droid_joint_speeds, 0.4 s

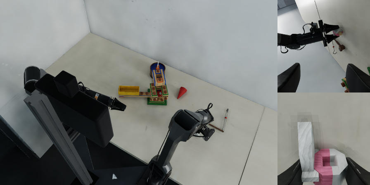R joints -14 109 -57 22 45 73, 319 -321 26, 6 25 -97, -97 23 0, 49. L joints -40 72 -17 49 -43 82, 162 12 195, 29 -92 -27, 30 36 -88, 57. Camera -346 -411 1176, 51 33 -79, 53 -85 -1

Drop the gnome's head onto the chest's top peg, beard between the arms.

[-0.01, -0.15, -0.09, -0.08, 0.24, 0.10, 0.93, 0.00, 0.00, 0.00, 0.00, 0.00, 0.00, 0.41]
